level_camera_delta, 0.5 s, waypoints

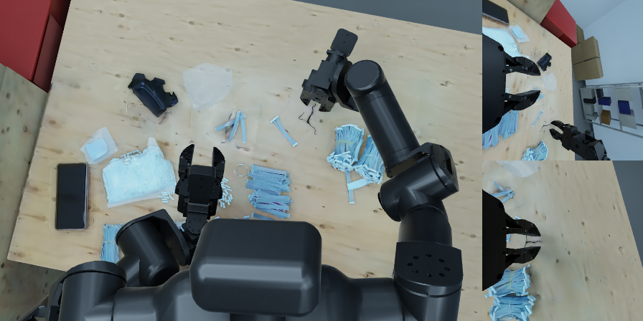R 186 1459 379, 0 100 0, 91 0 -42, 27. L -83 1284 221, 3 60 80, 99 10 -11, 40. Camera 1496, 0 99 16, 100 0 0

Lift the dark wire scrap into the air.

R500527500500500500493 L500500500500500500499
